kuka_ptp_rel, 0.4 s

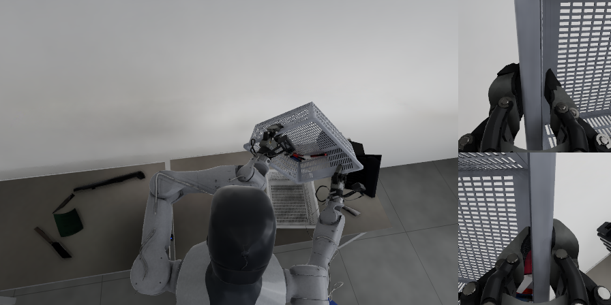R joints -75 -70 110 -80 -23 -24 -3, 555 -499 314, 91 -16 38, 17 -69 -70, 13. L joints -11 -84 -3 -89 68 38 -48, 563 -156 572, 89 -42 16, -18 -67 -72, 14. Camera -101 22 1428, 53 2 -85, 7 -100 2

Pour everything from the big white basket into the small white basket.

R: PTP_REL {A1 -2.99, A2 -3.90, A3 1.55, A4 0.06, A5 -5.67, A6 -9.42, A7 -12.39}
R: GRIP(0.0)
L: PTP_REL {A1 1.56, A2 4.24, A3 5.13, A4 -13.36, A5 17.47, A6 7.81, A7 -6.60}
L: GRIP(0.0)
